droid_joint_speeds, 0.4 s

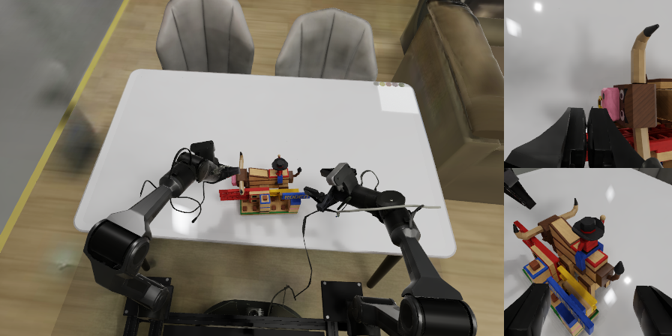R joints -1 73 -45 70 43 -92, 310 -142 203, 52 68 -52, 79 -62 -3, 61. L joints -22 96 -67 -1 41 -31, 354 144 131, 42 -17 -89, 5 -98 21, 0. Camera -101 13 960, 51 4 -86, 7 -100 0

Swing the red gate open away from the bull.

[0.00, 0.00, 0.00, 0.00, 0.00, 0.00, 0.37, 0.00, 0.03, 0.09, 0.00, -0.13, 0.00, 1.00]
